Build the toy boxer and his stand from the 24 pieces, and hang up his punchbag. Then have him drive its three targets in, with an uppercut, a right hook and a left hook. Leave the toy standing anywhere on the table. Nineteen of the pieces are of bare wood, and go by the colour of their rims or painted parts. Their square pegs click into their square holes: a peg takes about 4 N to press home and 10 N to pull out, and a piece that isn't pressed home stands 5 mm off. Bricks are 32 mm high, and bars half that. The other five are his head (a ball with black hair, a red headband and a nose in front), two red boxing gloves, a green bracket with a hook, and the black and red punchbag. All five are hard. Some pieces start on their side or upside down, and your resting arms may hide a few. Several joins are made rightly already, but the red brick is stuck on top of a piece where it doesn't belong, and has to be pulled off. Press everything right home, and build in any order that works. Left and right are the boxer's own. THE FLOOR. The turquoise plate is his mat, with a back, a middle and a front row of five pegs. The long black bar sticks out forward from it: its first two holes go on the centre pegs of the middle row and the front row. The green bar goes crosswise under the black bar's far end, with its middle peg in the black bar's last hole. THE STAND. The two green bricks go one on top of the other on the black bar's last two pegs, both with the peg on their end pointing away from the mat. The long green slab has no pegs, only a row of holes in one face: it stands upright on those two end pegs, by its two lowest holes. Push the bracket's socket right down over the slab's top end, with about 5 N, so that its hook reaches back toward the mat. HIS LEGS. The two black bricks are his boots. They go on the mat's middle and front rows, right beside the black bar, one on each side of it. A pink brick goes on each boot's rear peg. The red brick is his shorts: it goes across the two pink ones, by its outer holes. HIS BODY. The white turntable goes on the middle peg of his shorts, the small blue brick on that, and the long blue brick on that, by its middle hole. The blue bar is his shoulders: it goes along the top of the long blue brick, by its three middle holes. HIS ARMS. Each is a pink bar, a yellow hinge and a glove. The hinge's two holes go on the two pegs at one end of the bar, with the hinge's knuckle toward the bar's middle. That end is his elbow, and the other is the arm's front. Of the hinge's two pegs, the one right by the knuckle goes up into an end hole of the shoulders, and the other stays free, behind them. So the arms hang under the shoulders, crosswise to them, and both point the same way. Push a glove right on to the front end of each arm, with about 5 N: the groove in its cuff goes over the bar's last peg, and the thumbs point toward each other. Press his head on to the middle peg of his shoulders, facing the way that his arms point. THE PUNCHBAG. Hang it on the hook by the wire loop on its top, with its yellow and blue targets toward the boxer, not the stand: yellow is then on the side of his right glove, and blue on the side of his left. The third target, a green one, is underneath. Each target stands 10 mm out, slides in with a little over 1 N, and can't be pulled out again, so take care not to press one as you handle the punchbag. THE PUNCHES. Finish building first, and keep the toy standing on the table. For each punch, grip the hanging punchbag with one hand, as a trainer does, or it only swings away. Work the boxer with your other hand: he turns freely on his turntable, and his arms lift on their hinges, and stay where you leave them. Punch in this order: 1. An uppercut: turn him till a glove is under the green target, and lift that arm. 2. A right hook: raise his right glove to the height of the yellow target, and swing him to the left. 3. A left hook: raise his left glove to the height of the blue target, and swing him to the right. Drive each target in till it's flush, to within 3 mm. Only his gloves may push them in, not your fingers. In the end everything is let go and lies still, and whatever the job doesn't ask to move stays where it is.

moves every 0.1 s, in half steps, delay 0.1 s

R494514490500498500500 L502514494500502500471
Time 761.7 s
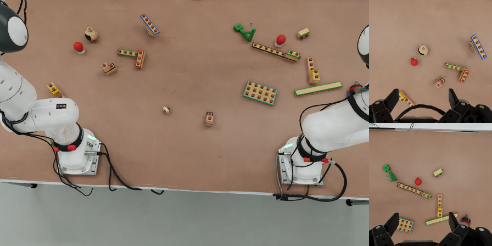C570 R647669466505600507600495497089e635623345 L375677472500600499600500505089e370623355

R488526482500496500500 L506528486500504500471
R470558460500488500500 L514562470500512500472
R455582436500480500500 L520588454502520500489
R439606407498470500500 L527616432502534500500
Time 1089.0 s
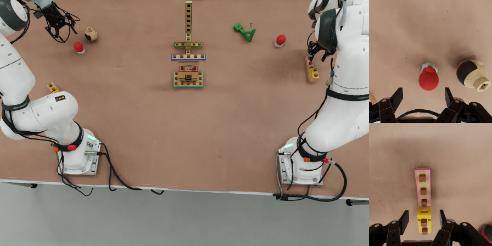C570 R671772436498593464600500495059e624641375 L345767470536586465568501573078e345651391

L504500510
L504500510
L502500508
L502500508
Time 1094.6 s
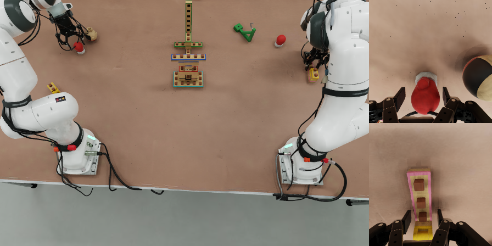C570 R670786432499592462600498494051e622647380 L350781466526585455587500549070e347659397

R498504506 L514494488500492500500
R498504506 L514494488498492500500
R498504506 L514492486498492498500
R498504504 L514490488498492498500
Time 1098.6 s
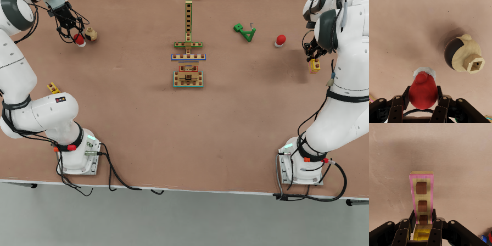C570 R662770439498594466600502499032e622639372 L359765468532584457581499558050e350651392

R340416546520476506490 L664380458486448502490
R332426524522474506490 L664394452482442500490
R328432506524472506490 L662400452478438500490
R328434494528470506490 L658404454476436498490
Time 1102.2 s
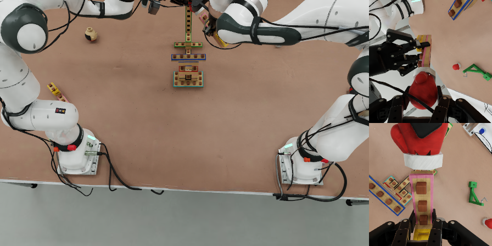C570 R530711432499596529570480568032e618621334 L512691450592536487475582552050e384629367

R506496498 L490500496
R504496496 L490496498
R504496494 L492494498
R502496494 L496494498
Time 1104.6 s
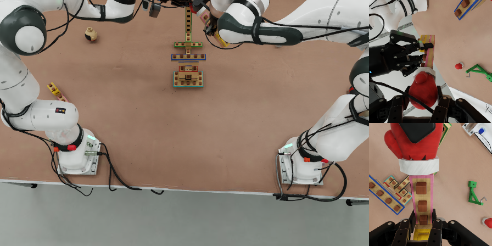C570 R531710432498596529571480568032e619621333 L513690448594533489477583550050e384628365

L500508502506498502490
L500508502506498502490
L500508502506498502490
L500506502
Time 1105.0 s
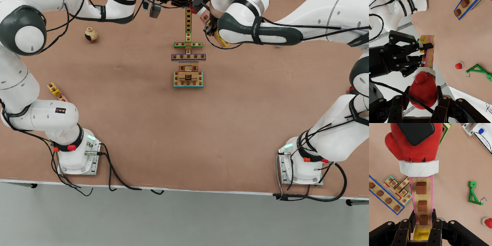C570 R531710432498596529571480568032e619621333 L513690448594533489477583551050e384628365

L500504500
hold
L500500500
L502500498
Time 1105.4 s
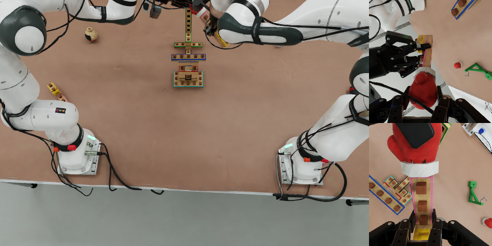C570 R531710432498596529571480568032e619621333 L513691448594533490476582552050e384628365

hold
hold
hold
L502502498
hold
L502502498
hold
L502502498
hold
hold
L502502500
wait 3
L502502500
hold
hold
L502502500
hold
L502502500
hold
L502502500
L502502500
L504502498
L504504498
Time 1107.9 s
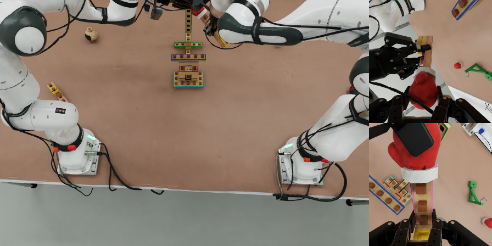C570 R531710432498596529571480568032e619621333 L514692447594534491476582553050e384628365

L504504498
L504504498
L506506498
L506506496
L506506496
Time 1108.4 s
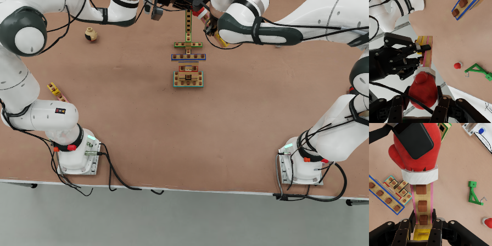C570 R531710432498596529571480568032e619621333 L514692447594534491476582553050e384628365

L506506496
L506504498
L504504498
L504504498
L504502500
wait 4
L506504498
L510506494
L514510492
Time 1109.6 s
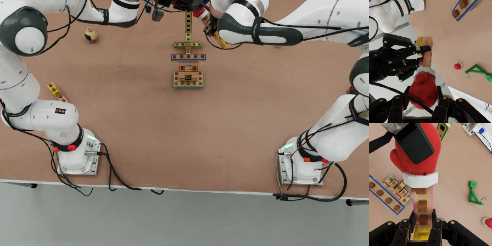C570 R531710431499596529571480568032e619621333 L515693446594534491476582552050e385628365

L514512490
L516512488
L516512486
R498496500 L516514484
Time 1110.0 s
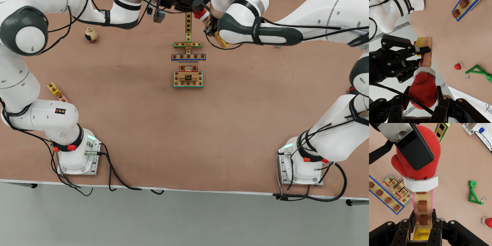C570 R532711431499596529571480568032e619621333 L516694446594533491476582552050e385628366

R496496500 L516514482
R496496500 L516514482
R496496500 L516514480
R490490502 L520518476
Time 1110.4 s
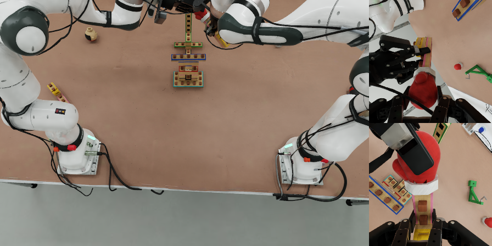C570 R532711432499596529571480568032e619621333 L517695445594533491476582552050e386629366

R486484506504498502490 L524522470
R480478510506498504490 L528528464498504502490
R476474512506498506490 L528530460
R478478512506498506490 L524528464
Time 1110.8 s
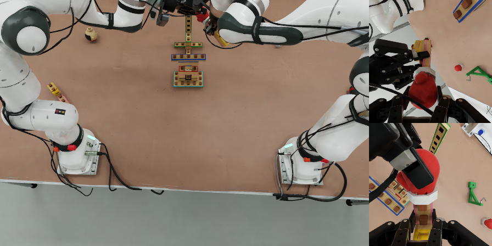C570 R531710432498596530571480568032e619621333 L520697444594533491476582552050e386629367

R472472516508498508490 L526530458498506502490
R472472516508498508490 L526530458498506502490
R472472516508498508490 L526530458496506502490
R472472516508498508490 L524528458496506504490
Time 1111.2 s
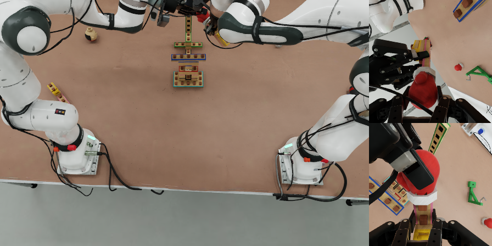C570 R531710432498596529571480568032e619621333 L520697444594533492476582552050e386629367

R470470516508498508490 L524528458496506504490
R470470516508498508490 L524528458498506504490
R470470516508498508490 L524528458496508504490
R470470516508498508490 L524528458496508504490
R470470516508498508490 L524528458496508504490
R470470516508498508490 L524528458496508504490
R470470516508498508490 L524528458496508504490
R486486508504498504490 L512514480498504502490
R502502500500500500490 L498500502500500500490
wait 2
L500500502500500500524
L500500502500500500524
L500500502500500500524
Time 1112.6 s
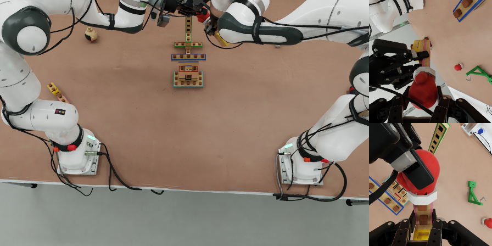C570 R531710432498596530571480568032e619621333 L520697444594533492476582552054e386629367

R504502498 L500498502500500500516
R508504496
R508504496 L500494502
R508504496 L500494502
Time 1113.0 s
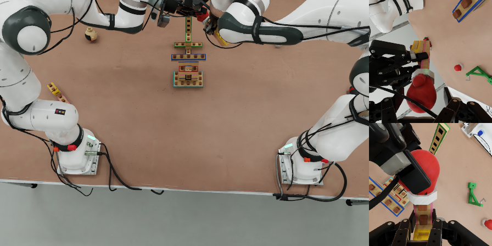C570 R531709433497595530571480568032e619621333 L520698444594533492476582552073e386629367

R508504496 L500494502
R508504496 L500494502
R506504496 L498496500
R504504496 L498498500
R502502496
hold
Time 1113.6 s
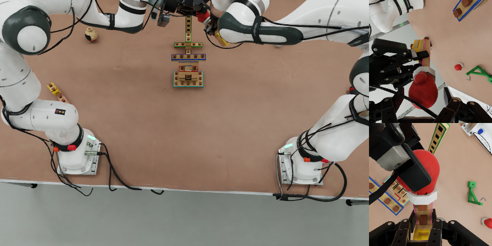C570 R532710432498596529571480568032e619621333 L520697444594533492476582552073e386629367

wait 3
L492496500
L484494500
R510504508498502500490 L458484502
R518508518496506502490 L432476503
R540530540486516504490 L396472499518508510460
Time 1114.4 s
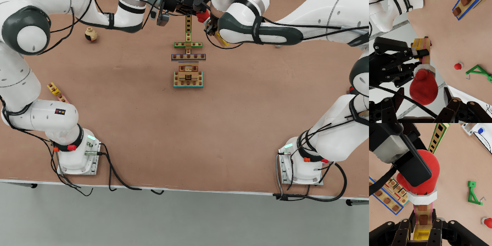C570 R532710432499596529571480568032e619621333 L519697445594533492476582553073e386629367

R559548557478524506490 L366474491536514520460
R555594549462540510490 L368486479560528533460
R538630540452554510490 L380498469576536543467
R502652510444562507490 L400510465582546547484
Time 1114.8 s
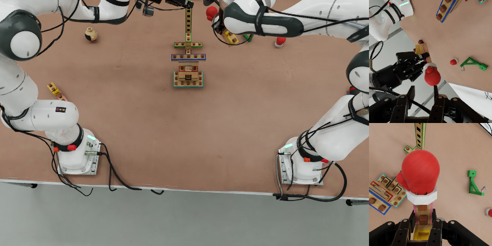C570 R542717437499598518580490559032e618622337 L504691448591540492476567570034e382625358

R468658488440568501490 L414518465585552549490
R438654469440570495490 L420524467581560549500
R420650459442572491490 L422526473577564551500
R404632463450562489490 L422524475573570551500
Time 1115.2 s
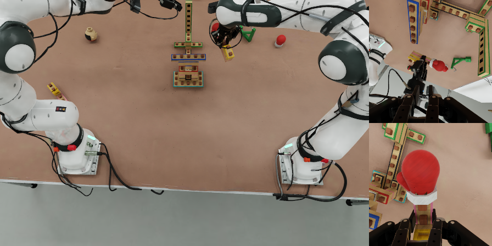C570 R543739432499599488595504531032e608629348 L493691444577564494487525596021e382622348

R396616469458554488490 L424520481569574549500
R400580485470538492490 L428514481562580547500
R408548499480526494490 L432512481558586547500
R426522509488518498490 L438512477554592545500
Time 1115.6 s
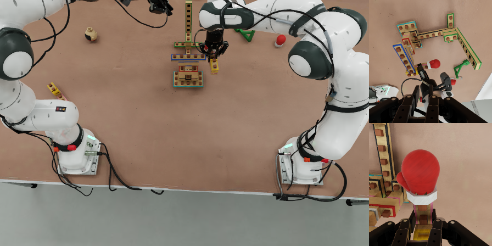C570 R531755425501595469600502508032e596639357 L483693442557582496523490597021e382621343

R442506513492512500490 L446512475552596545500
R456502510494510502490 L452512468548600542500
R466504508494510502490 L456512464546604540500
R472508506494510502490 L460512460542608538500
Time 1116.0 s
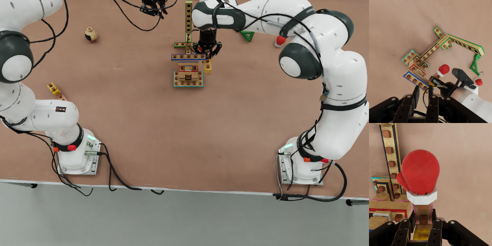C570 R525756425501594467600501505032e592644360 L477695438537593498568475568021e382621342

R478512504496508502490 L462512456538610538500
R480512504496508502490 L466514452536614536500
R480514504496508502490 L469514448534616534500
R480514504496508502490 L473516444532618530500
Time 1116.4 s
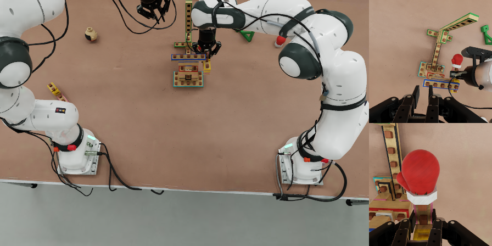C570 R525755425500594467600501504032e591644360 L475696432522597501596478514021e383621339

R482512506496506502490 L473520440530618530500
R488510506 L473524436528620530500
R494504504 L473524434528620530500
L479524436528620530500
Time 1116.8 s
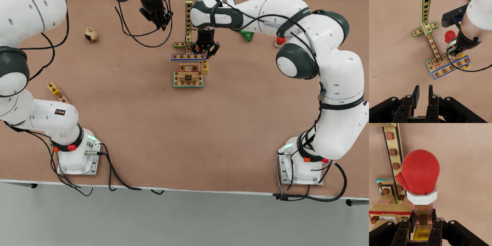C570 R522757426499594465600502502032e590646362 L475698424514599504587490452021e383620334

R500496498 L483526438528620530500
R500494496 L493528446532618530500
R500496496 L501530450534618532500
R502496496 L510534456538616534500
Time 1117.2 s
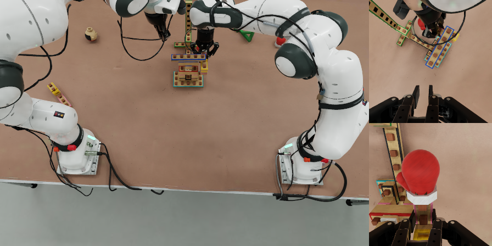C570 R522757427498594465600502501032e590647362 L477700414508599511542507410021e382620328

R504498496 L518536460540614536500
R504498498 L528538466542608540500
R504498498 L536538470546606542500
R504498498 L548540476548600546500
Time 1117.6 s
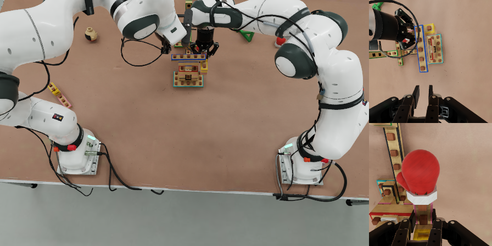C570 R522757426498594465600502501032e590647362 L483705407503596527483527405021e382620324

R504498498 L560544481550596547500
R504498498 L574550487553588551500
R504498498 L586556491553582553500
R504498498 L596562495551576557500
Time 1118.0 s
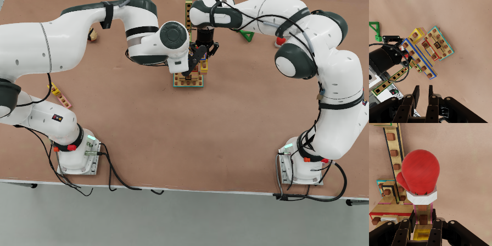C570 R522757426498594465600502501032e590647362 L491708403500587550439540431021e384621324

R504498498 L602562499549568558500
R504498498 L602554507541554554500
R504498498 L600552509535544550500
R502498498 L590550513528534546500
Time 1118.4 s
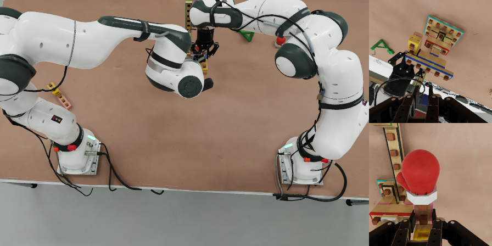C570 R522757426498594465600502501032e590647362 L504715401500565576407528476021e394624342

L580548517528530544500
L568542523526526540500
L560534525526524538500
L544524530520516528500
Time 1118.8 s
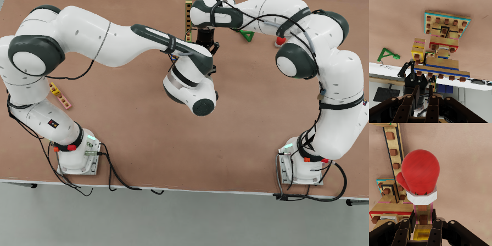C570 R522757426498593465600502501032e590646362 L514723402500554584401510494021e407632356

L532516532514510518500
L522508530508506510500
L514500528506504506500
L512494520506502504500
